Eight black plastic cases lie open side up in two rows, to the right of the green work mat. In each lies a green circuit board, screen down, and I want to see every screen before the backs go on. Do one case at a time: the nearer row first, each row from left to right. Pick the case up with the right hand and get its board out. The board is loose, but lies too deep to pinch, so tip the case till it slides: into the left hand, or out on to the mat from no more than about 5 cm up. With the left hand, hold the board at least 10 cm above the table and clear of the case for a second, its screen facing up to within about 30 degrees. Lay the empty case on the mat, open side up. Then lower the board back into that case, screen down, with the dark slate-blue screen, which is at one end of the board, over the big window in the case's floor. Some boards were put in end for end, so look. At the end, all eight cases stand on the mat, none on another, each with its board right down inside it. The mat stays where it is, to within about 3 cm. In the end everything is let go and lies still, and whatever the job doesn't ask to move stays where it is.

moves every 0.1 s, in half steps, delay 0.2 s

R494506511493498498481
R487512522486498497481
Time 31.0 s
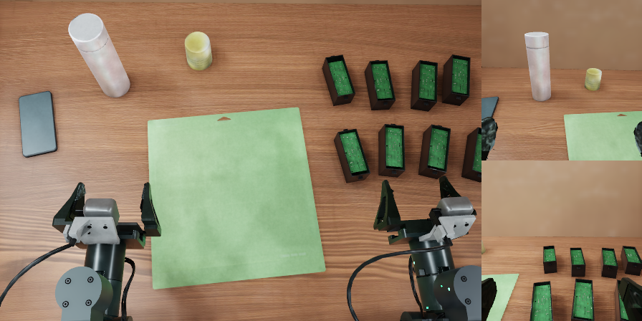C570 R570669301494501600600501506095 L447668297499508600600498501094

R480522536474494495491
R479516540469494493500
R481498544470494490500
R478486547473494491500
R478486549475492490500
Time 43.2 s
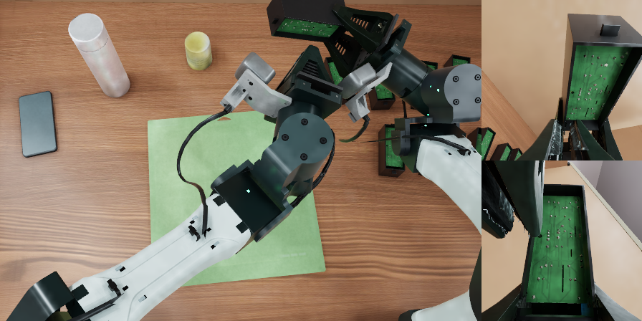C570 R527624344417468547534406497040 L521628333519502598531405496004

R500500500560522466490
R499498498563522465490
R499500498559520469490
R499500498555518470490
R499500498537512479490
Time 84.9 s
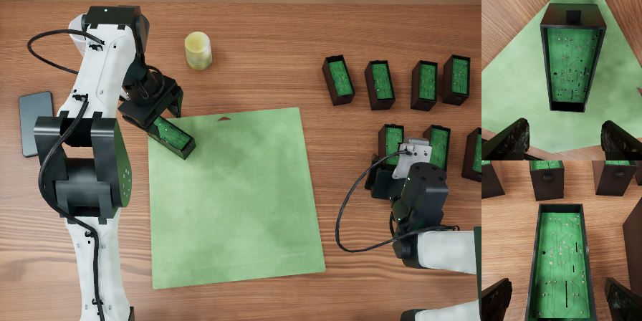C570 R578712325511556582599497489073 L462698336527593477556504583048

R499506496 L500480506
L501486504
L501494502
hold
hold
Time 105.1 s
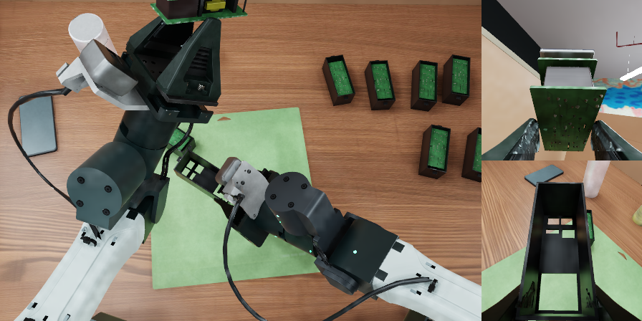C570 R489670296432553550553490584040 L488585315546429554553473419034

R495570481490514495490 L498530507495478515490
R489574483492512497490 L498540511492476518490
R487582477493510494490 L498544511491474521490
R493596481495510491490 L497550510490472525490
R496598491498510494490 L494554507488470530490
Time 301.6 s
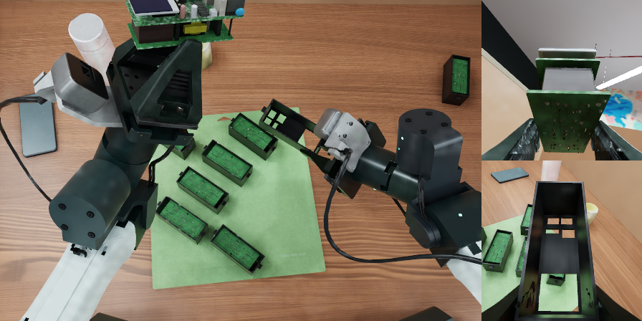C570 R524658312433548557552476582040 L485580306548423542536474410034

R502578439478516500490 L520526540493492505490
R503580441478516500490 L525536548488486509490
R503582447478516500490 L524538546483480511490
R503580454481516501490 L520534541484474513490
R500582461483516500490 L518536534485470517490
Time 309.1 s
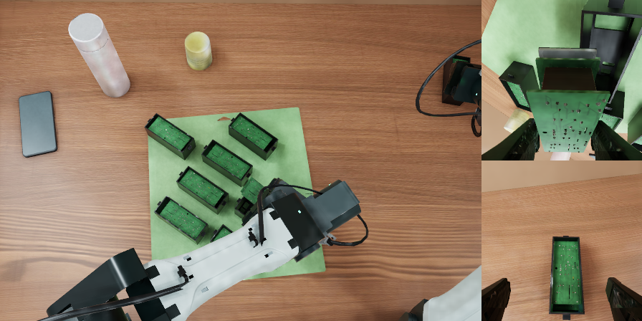C570 R618691367518559579598497480075 L509693296484585551441533426034

R511526496 L498510494
R510530494 L497506497
R510534492 L497506497
R510534492 L497506497
R510526492 L497506497
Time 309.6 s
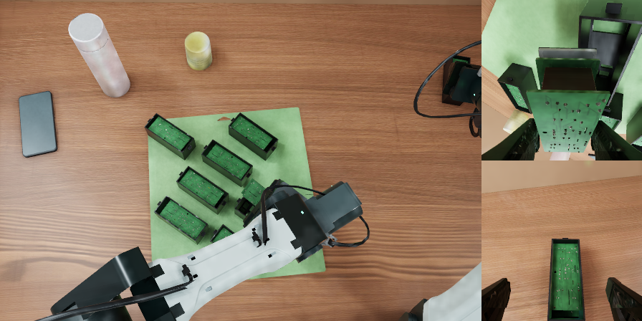C570 R618693368518557580598497480075 L510694296483585550441532426034

R510520492
R510516494
R510514494
R510514494
R509512495
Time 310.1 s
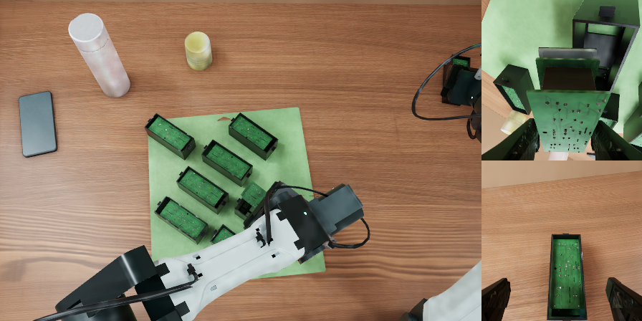C570 R618695367518558580598497480075 L509695295482585550441531425034

R505508496
R501504497
hold
hold
hold
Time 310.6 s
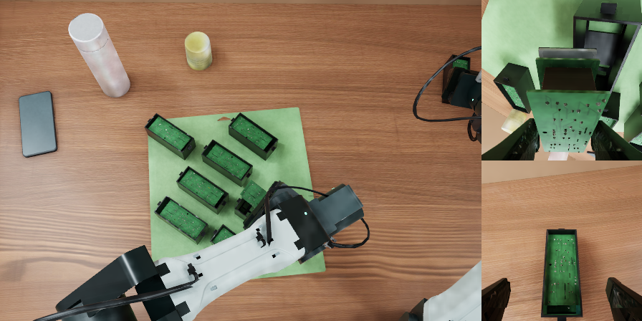C570 R619697366519559579598497479075 L509694296481584550441531426034

hold
L499504498
L496508495498498501490
L495512491495496504490
L491516488495496504490
L497514493
L497512493496496501490
L494516490495496504490
L496514491494496502490
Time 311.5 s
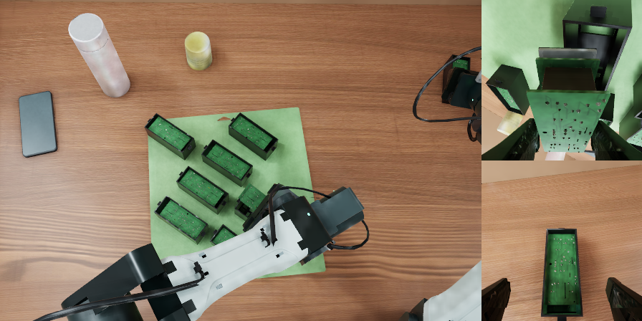C570 R619697366519559579598497479075 L508696295479585549441529424034

L500512494
L500510494496496500490
L500510494
L500508496
L502504495
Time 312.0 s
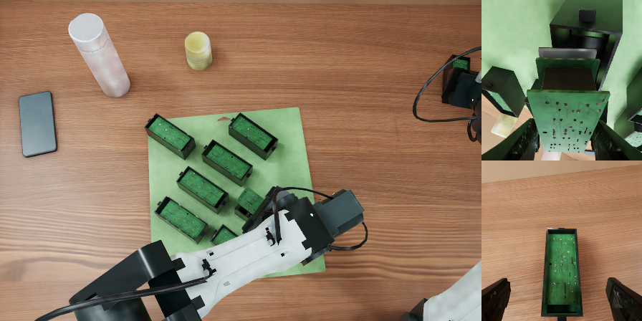C570 R619697366519559579598497479075 L508698294476585547442526423034

L502504495
L502504495
L500504496
L500504496
L501504497
hold
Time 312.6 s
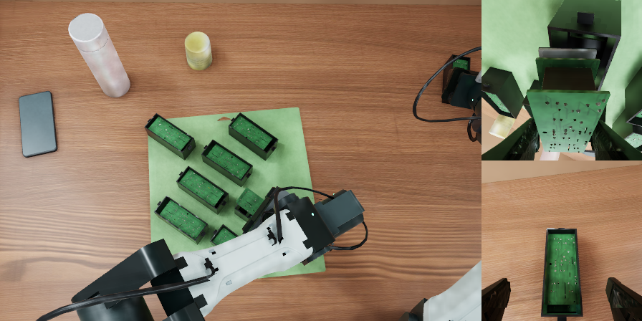C570 R619697366519559579598497479075 L508698293475585546443526422034

hold
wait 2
L500500494
L502500489
L501500487
L501500485
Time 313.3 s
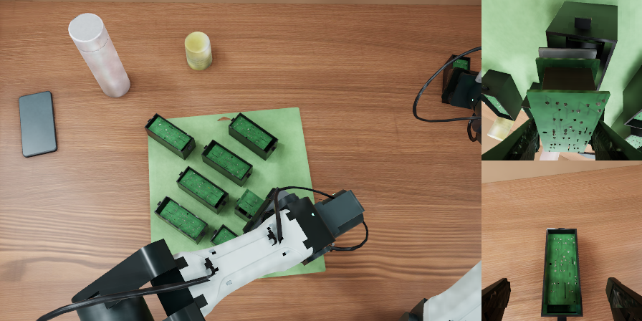C570 R619697366519559579598497479075 L508699293476586545443525422034

L500500483
L499500486
L497500486
L497500486
L496506491495500504490
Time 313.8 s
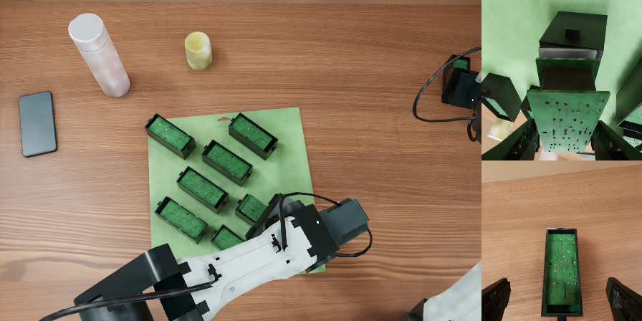C570 R619697366519559579598497479075 L509699290476586545443525422034

L496512495493498505490
L496518500490498506490
L499514503491498504490
L501512504488500502490
L499510509486500501490
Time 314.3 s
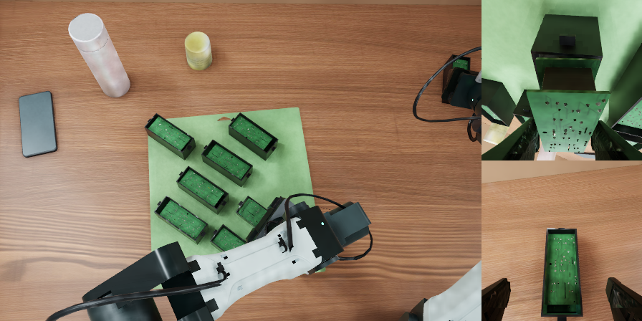C570 R619697366519559579598497479075 L509701289473587542442521421034

L498512511482500503490
L496514512480500504490
L498516511479500502490
L496516512479500502490
L497510508484502502490
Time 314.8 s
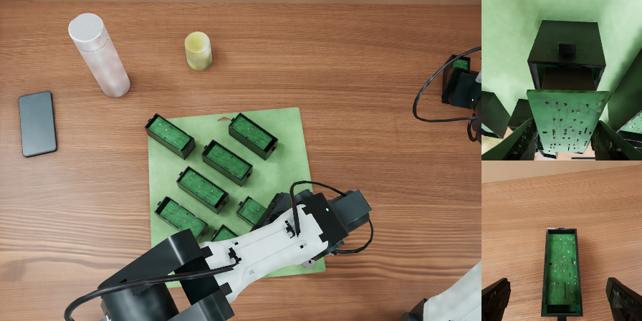C570 R619697366519559579598497479075 L509703290471589535443514419034

L495510508483502500490
L495510510478502500490
L495508510483502500490
L497506508489502500490
L496502501494504500490
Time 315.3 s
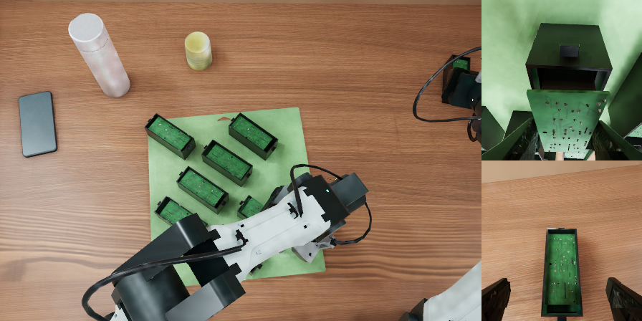C570 R619697366519559579598497479075 L509706292470592524444503417034

L497500503
L495498504
L495498504
L495500504
L497500503
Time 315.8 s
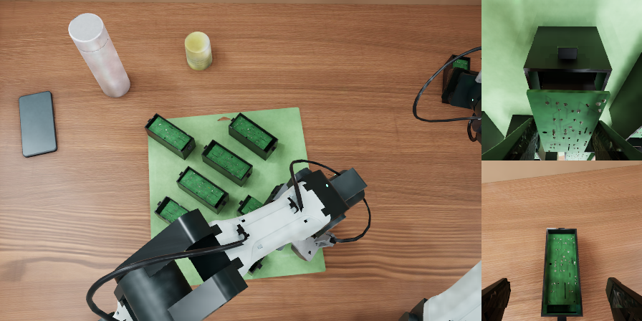C570 R619697366519559579598497479075 L509706292470593522443501418034

hold
hold
hold
hold
R502514499 L500500500500498500515
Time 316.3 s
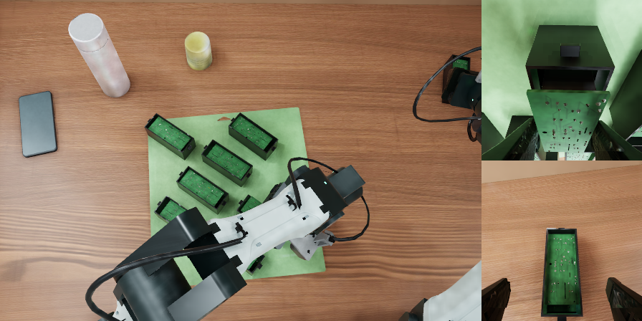C570 R619697366519559579598497479075 L509706292471593521443500418034

R502528499 L500500500500498500515
R501552497 L500500500500498500510
R500574496
R500578494494498502500 L499492498
R500572494494498502500 L499482498
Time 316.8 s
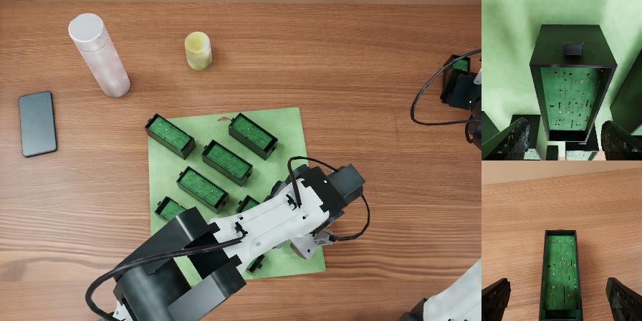C570 R620700367519557580598496479075 L509706292470593521443500418048

R499554496 L500470500
R497540497 L503464501
R497530497 L505462502
R497522499 L506464504504500494500
R497520499 L506466504506500493500
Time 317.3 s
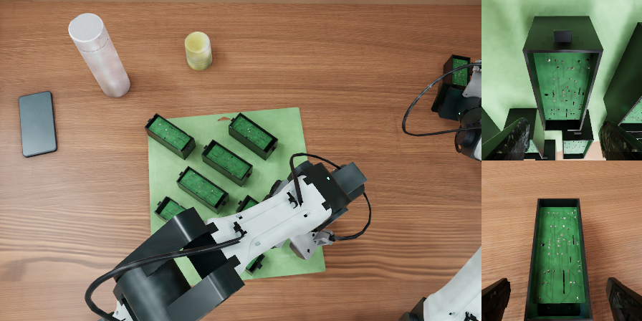C570 R620710366520558579598497478075 L508703292468593519443497418048

R497518497 L505464502506500493500
R497516497 L506460504506500493500
R497516497 L506456504506500493500
R497518499 L506456504507500491500
R497516499 L506460504507500491500
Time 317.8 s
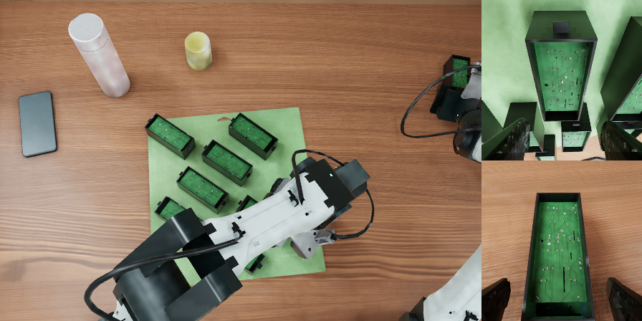C570 R620712366520558579598497478075 L508700292467593518443496418048

R497514497 L506466504505500492500
R496510500 L506472504506500493500
R496510500 L505476502506500493500
R496510500 L503478503506500493500
R496510500 L503478503504500494500
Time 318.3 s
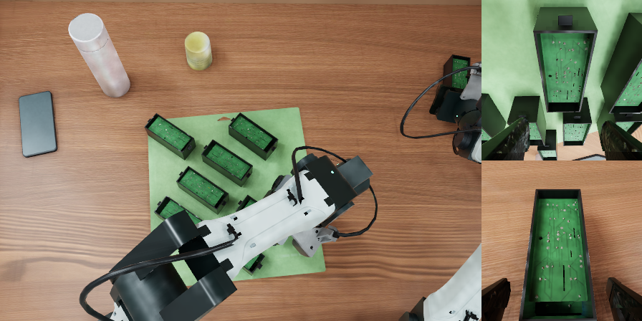C570 R620713366520558579598497478075 L508698292468593519443497418048

R497506499 L503480501504500494500
L503488501
L500494500
hold
hold
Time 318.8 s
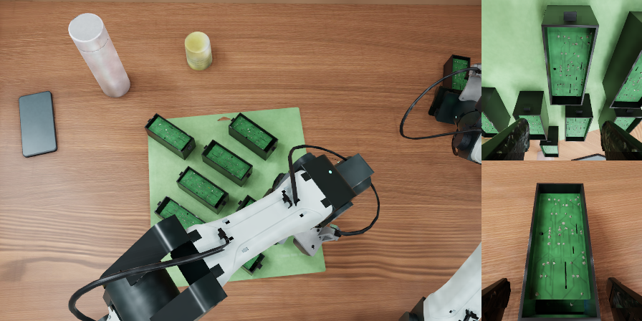C570 R620714366519559579598497479075 L509695292470593521443500418048

hold
R500500500500500500460 L500488500504496499460
R500500500500500500460 L500476500507492495460
R500500500500500500476 L501464502514482486483
R500500500500500500490 L507458506522472479500
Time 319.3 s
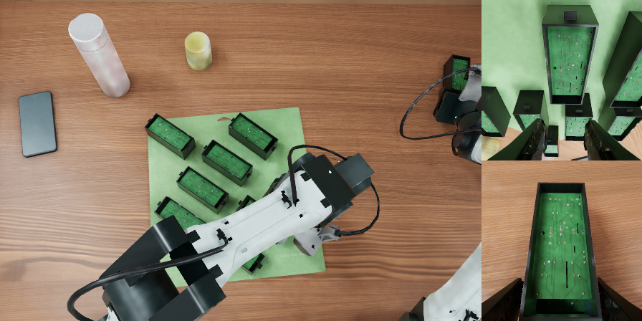C570 R620714366518559579598497480047 L509694292470593521444500417015

R500494500500500500491 L507460506527466475500
R500486500500500500491 L501468504527462475500
R498468501 L498478501523460476500
R494450500 L497482499523460476500
R487426499504498499490 L500482500522460474500
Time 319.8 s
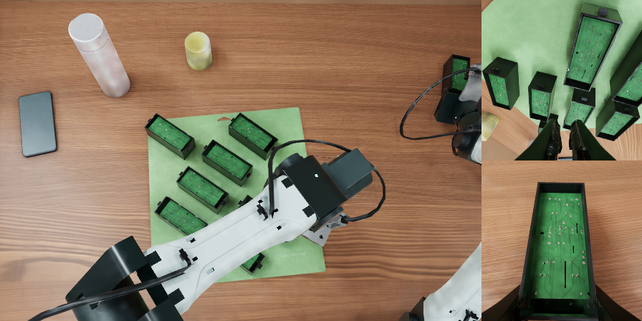C570 R620714366518559579598497480040 L510685294481593530460521411005

R481404501510496494490 L500482500522460474500
R474386504523488487490 L501480502521460472500
R464370507533482479490 L502482499520460473500
R452370510537476475490 L502482499519462471500
R445378508537472475490 L504482500518462469500
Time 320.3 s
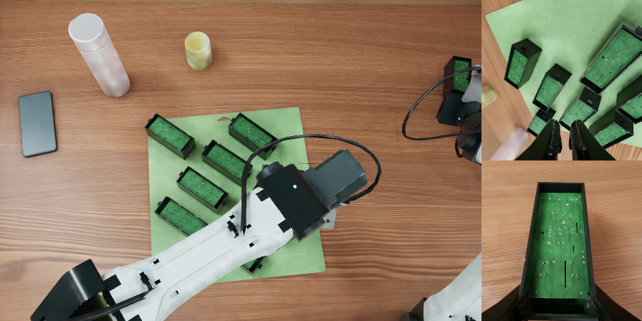C570 R618708363517559579598496481040 L511678296491591541489540409005

R439388504536472475490 L504482500518462469500
R439390502536470475490 L506482500516462468500
R435392499536470475490 L506484500516464468500
R434392500537470475490 L506484500515464466500
R430394497537470475490 L506484500515464466500
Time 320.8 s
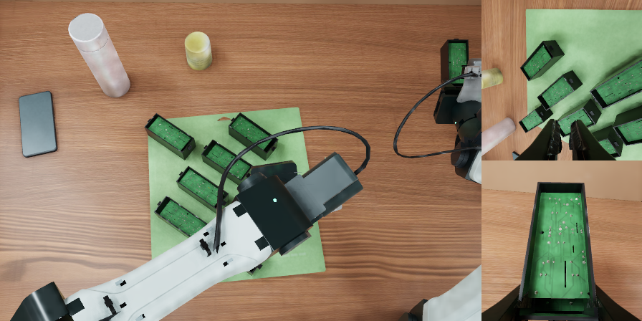C570 R609694362511540591599485494040 L512671298501585552521551416005

R429398495536470475490 L505486502515464466500
R429400493536472475490 L506486504512464465500
R428400492536472475490 L506486504512466465500
R425402490536472475490 L506486504511466463500
R425406490536472475490 L505486502511466463500
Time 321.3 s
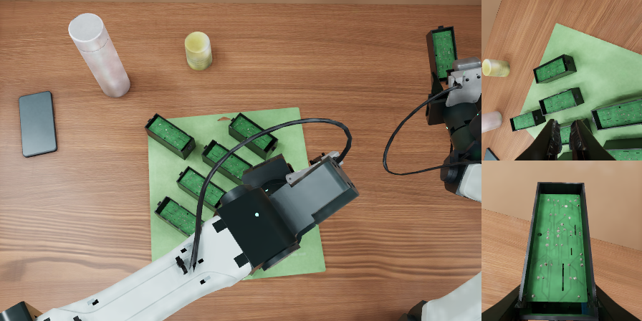C570 R598682361500521598595471507040 L514664300509578562551550430005

R425406489537472475490 L506486504509468462500
R426410486537472475490 L506488504509468462500
R425410484536472475490 L506488504508468460500
R424412482536472477490 L506490504508468460500
R422410481538472477490 L507490506508470460500
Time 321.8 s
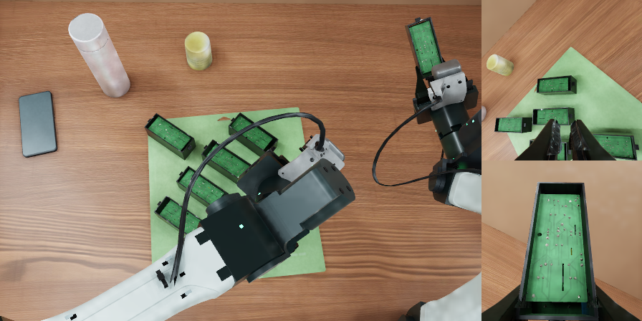C570 R585672359485504599588455515040 L515658303516568571576537447005

R422414481536472477490 L507490506508470460500
R423418478536472475490 L507490506507472458500
R425416478536472475490 L505490507507474458500
R424416476538474477490 L505492507506474459500
R424414476538474477490 L505492509504474460500
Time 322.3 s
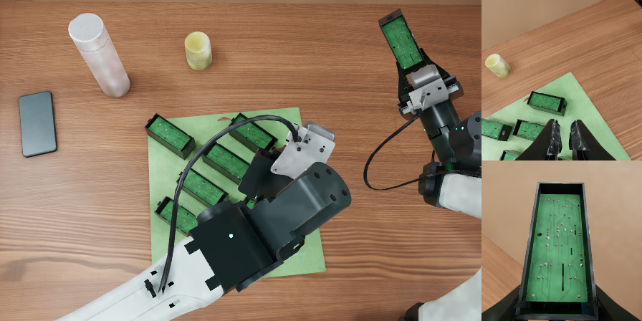C570 R572663356468489594578440520040 L517651306521557580593514465005

R424414476538474477490 L505494509503476458500
R427414477538474477490 L505494509505476457500
R427406477543474477490 L504496509504476455500
R426400480544474476490 L504496511502478456500
R428396481545474478490 L504498511502478456500
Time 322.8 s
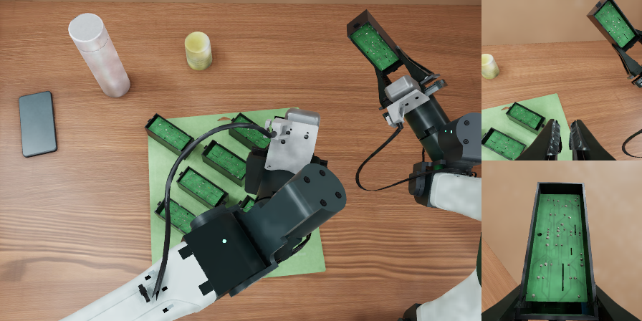C570 R559657352450480584565427522040 L518645309525544586597486479005

R428398481545474478490 L503498514502480456500
R429398478545474478490 L503498514502480456500
R431400477545474478490 L503500514502482456500
R433400477545474478490 L502502516502482456500
R433400477543476479490 L502506516500484457500
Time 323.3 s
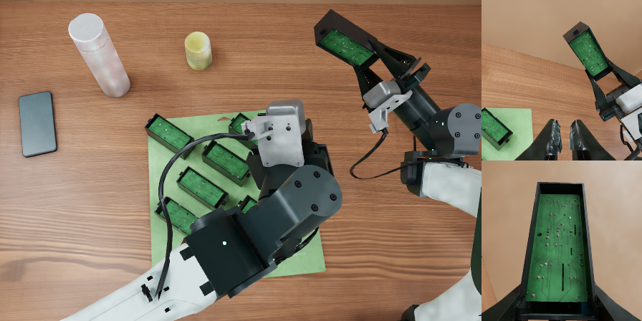C570 R545648349432474569550415517040 L520638312527531591588455488005

R430396476540478482490 L501510519499484458500
R428390474538480483490 L501514523497484460500
R445394474534486489490 L500526522496488474500
R458386475530492495490 L502530523495488472500
R468386478523498499490 L506530526497490469500
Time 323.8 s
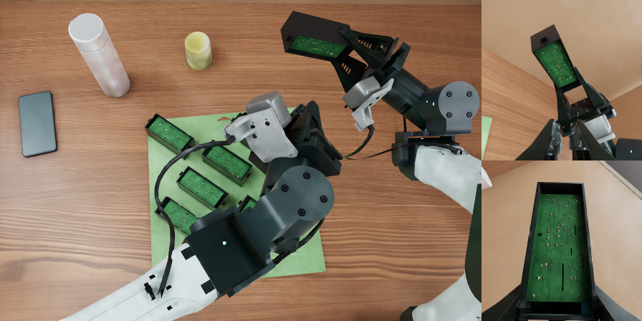C570 R532639347419473552537407510040 L521631314528516595569428492005

R476400483520500501490 L507526529498490462500
R487410484520502503490 L505530530497490460500
R496424489519504504490 L506530538497490460500
R496432491515504505490 L506528543496492463500
R496432491515504505490 L507532536494494474500
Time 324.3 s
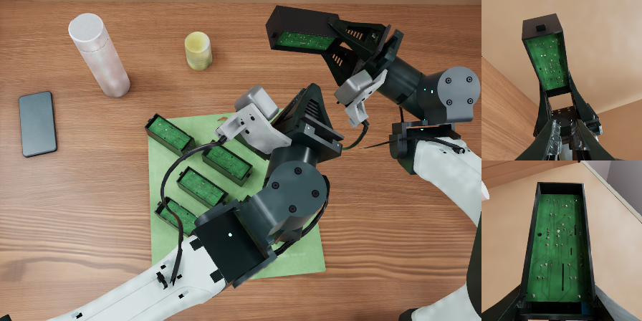C570 R527632345416474547533406507040 L521627319526504597545411492005

R496432491515504505490 L508530531493498488500
R498440490513504506490 L512522530494500496500
R500462496508504505490 L510516532
R501486502 L515512528
R501500504 L518514525
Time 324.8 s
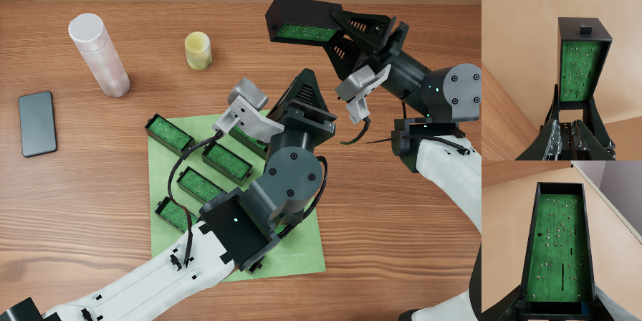C570 R526625343416470546534406500040 L519628324521501598531405494005

L520514524496504501500
L518516525497504503500
L518516523495504504500
L518520519495504504500
L520518514497504503500
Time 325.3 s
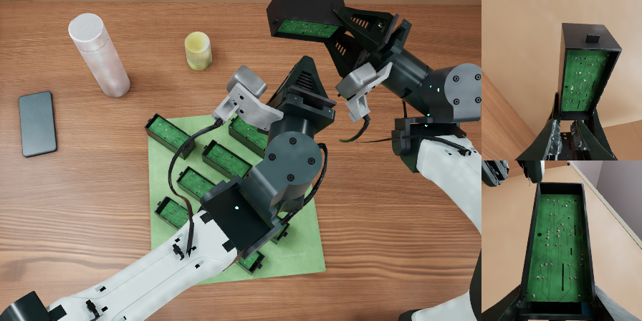C570 R527623344417469547535406499040 L519626328521500598530405494005

R498504501 L519522510497504503500
R498504501 L517520511497504503500
R499504503 L517520511497504503500
R501504502 L517520511497504503500
R501504502 L514516508
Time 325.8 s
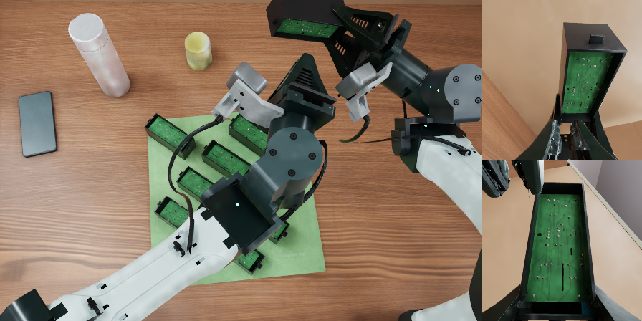C570 R527623344417468547535407499040 L519626329521501598530405495005

R501504502 L508506505
R501504502 L503498503
R501504502
R501504502
R501504502
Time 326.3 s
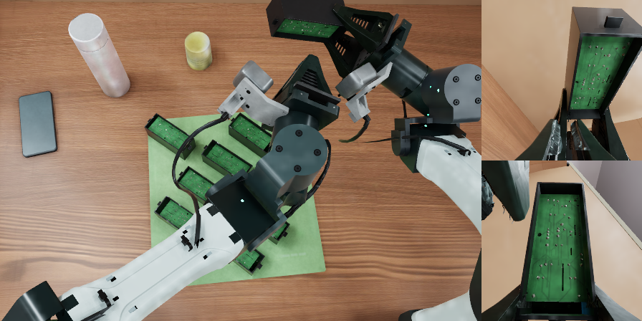C570 R527623344417468546536407499040 L521628330523503597531405495005

R501504502
R501504502
R501504502
R501504502 L498498505500496500500
L498498511500494500500
L495496515499490498500
L494498513499490498500
L492500507500492500500
L491504504498494501500
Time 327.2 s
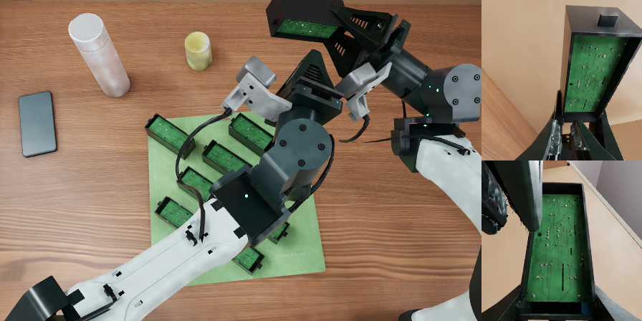C570 R526624344417468547536407500040 L522628332522502598530405495005

L490504502
L492504501
L492504501
L494502500
L496502500
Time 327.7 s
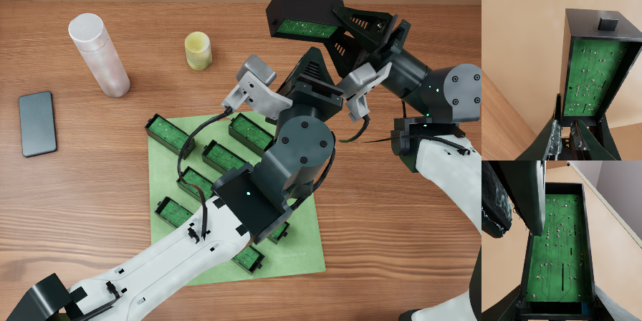C570 R526624344417469546535406500040 L522628332520502598530405496005

hold
hold
hold
hold
R500500500513506490490
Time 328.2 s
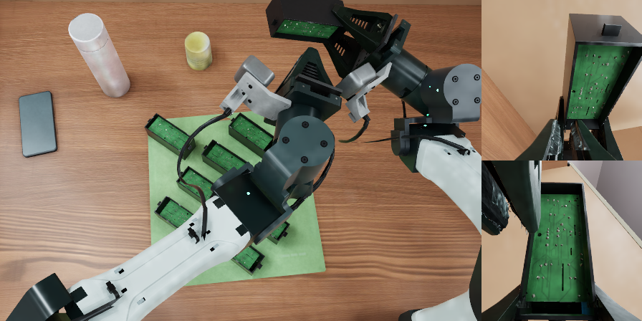C570 R526624344417469546535406500040 L521628332519503598531405497005

R500500500528510483490
R500500500544516474490
R500500500554520468490
R500500500560522466490
R500500500563524465490
R498500501560522466490
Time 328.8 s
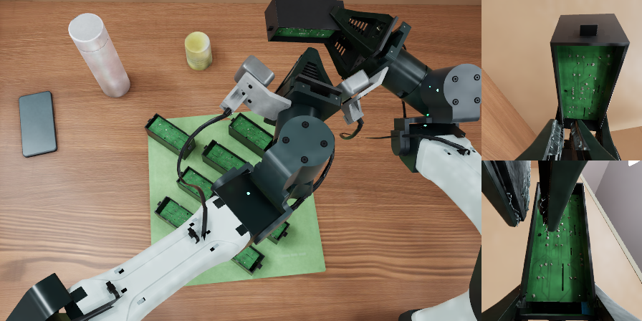C570 R526624343417469546524405480040 L521628332519503598531405497005

R498500501554522468490
R500500500539516478490
R501498502525510486490
R501500502500502500490
R501498502482494509490
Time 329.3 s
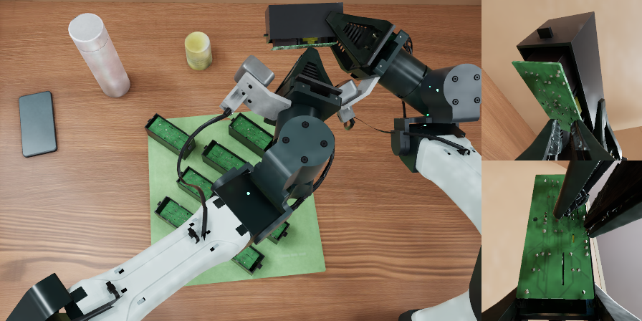C570 R526625343416469545505413450040 L521628332519503598531405497005

R503498501467488519490
R503498501456484526490
R500498500449482528490
R500500500445480530490
R500498500449482528490
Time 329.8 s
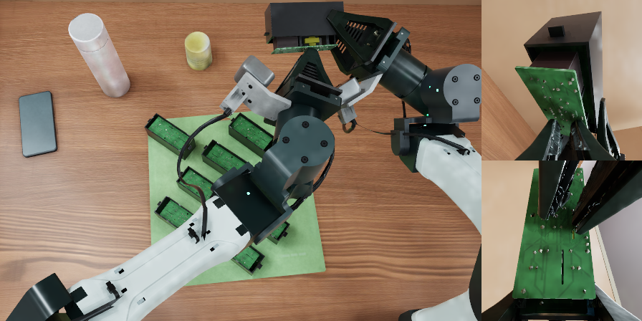C570 R526624343416469545514408462040 L521628332519503598531405497005

R501498502452484525490
R501498502466488518490 L500490496500500500516
R501498502480494510490 L502480493500500500516
R500498500490496506490 L502470493502500499540
R500498500494498502490 L502462495505498496540
